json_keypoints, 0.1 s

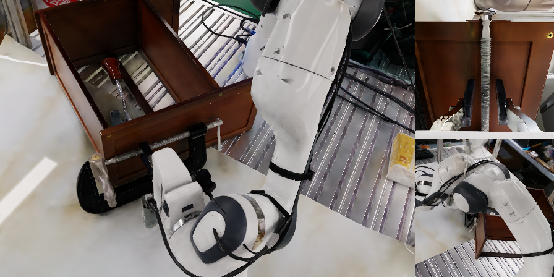R 517 -71 121, -52 -85 -8, -4 -7 100, 24. Camera 886 203 776, -57 -22 -79, -49 86 11
{"arm": {"points": [579.3, 31.1, 131.0, 518.3, -69.7, 99.0, 516.4, -72.8, 143.3]}}

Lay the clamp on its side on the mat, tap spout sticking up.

{"arm": {"points": [578.0, 27.1, 130.1, 516.5, -74.6, 110.3, 515.7, -76.0, 130.2]}}
